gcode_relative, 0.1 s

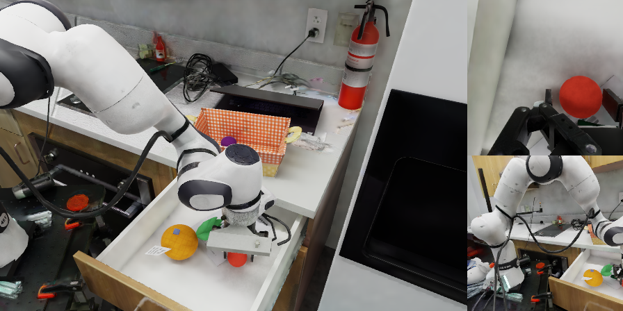R 606 -24 68, 0 0 -100, -98 21 0, 66. Camera 555 -570 836, 5 78 -62, 100 -7 0

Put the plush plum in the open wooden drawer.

G91 G1 X-4.3 Y4.0 Z22.1 A0.0 B-0.1 C0.0 S66.2
